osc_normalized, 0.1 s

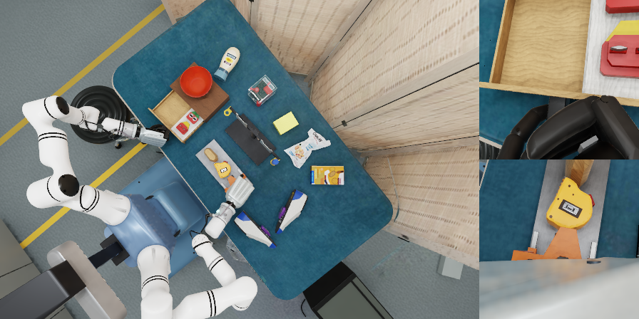R 376 -92 107, -10 46 -88, 98 21 0, 49, tips -31 69 138, -36 133 136, -29 80 72, -46 83 66, -64 89 60. L 284 316 36, 39 31 -87, 23 -94 -24, 16, tips 33 86 131, 38 117 130, 32 81 71, 49 85 65, 65 90 57. Camera 438 -59 1235, 2 3 -100, 78 -63 -1

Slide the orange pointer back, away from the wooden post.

[0.000, 0.000, 0.000, 0.000, 0.000, 0.000, 0.03, 0.000, 0.000, 0.000, 0.000, 0.000, 0.000, 0.000, 0.000, 0.000, 0.000, 0.000, 0.000, 0.000, 0.000, 0.000, -0.001, 0.000, -0.003, 0.000, 0.000, 0.000, 1.00, 0.000, 0.000, 0.000, 0.000, 0.000, 0.000, 0.000, 0.000, 0.000, 0.000, 0.000, 0.000, 0.000, 0.000, 0.000]
